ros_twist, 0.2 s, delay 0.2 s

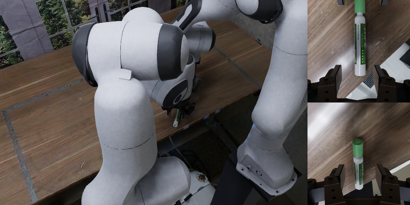R 363 -173 66, -32 36 -88, -74 -68 -1, 40. L 299 -96 67, 9 -6 -99, -73 -68 -3, 40. Camera -271 384 1019, 54 -35 -77, -55 -84 0

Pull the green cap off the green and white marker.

right_twist: {linear: {x: 0.002, y: 0.000, z: -0.029}, angular: {x: 0.00, y: 0.00, z: 0.00}}
right_gripper: {position: 0.040}
left_twist: {linear: {x: 0.000, y: 0.000, z: -0.027}, angular: {x: -0.01, y: -0.01, z: -0.02}}
left_gripper: {position: 0.040}
